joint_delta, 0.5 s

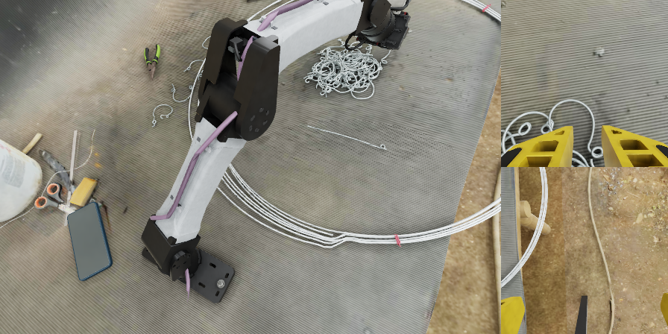R joints -13 77 96 -83 -6 -11, 276 -336 306, 46 0 -89, -1 -100 0, 94. L joints -17 146 129 -33 -6 -8, 620 113 67, 64 -9 -76, -13 -99 1, 19. Camera 53 14 568, 29 40 -87, 47 -85 -24

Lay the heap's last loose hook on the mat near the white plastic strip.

L489540521517475486501
